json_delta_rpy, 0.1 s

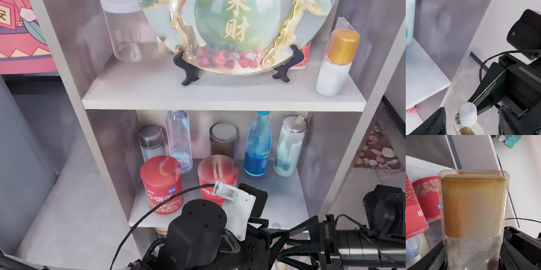R 304 -118 128, 14 93 -35, -92 25 29, 41. L 312 -90 172, 55 -77 -32, -66 -64 40, 42. Camera 53 2 625, 74 6 -67, 6 -100 -3

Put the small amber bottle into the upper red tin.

{"right": {"grip": 0.32}}
